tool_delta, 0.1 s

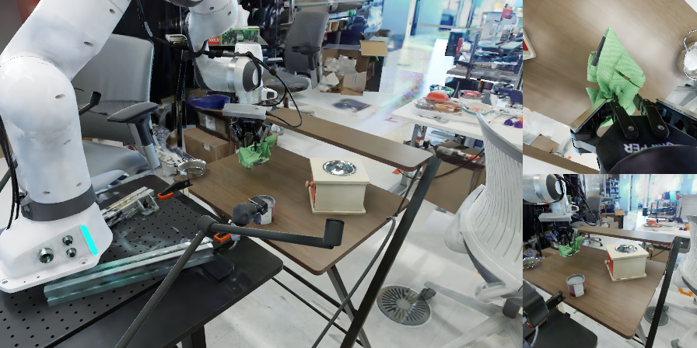R -39 518 1146, 0 100 0, -97 0 23, 37. Camera 600, 0 47 88, 100 0 0

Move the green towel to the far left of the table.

R443512511499500501464
